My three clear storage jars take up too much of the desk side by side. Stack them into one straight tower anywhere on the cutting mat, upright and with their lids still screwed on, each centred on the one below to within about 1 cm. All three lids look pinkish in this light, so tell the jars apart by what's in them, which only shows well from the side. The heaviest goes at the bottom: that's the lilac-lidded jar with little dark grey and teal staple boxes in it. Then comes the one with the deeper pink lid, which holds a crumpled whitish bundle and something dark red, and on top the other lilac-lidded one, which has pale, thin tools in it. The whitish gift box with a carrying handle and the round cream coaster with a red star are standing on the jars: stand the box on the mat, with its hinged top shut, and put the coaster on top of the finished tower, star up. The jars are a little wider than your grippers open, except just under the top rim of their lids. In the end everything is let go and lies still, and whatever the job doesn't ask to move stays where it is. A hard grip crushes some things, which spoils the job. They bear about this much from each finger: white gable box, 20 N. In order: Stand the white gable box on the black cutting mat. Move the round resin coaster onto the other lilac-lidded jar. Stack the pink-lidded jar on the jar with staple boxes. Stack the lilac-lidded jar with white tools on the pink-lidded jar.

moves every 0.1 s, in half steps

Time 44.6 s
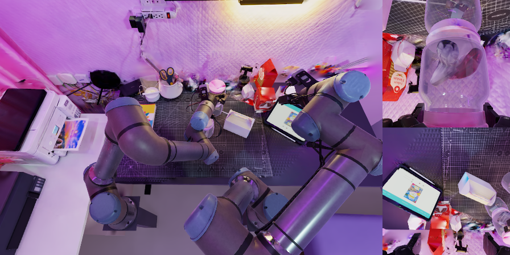C562 R599670366503588548400501504087 L533722429535533588407500537082

L499516496
L500514498
L500510498
L500508498
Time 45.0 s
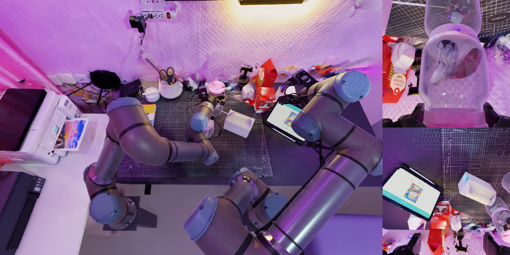C562 R599670366503588548400501504087 L533724429535533588407500537082

L500504498
hold
L500502498500500500514
L502500498500500500505
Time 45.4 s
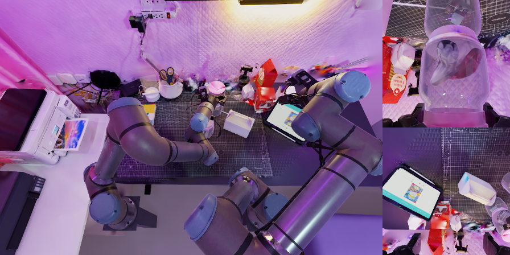C562 R599670366503588548400501504087 L533724428535533588407500537081

L502500500500500500505
L502500500500500500505
L500500500500500500505
hold
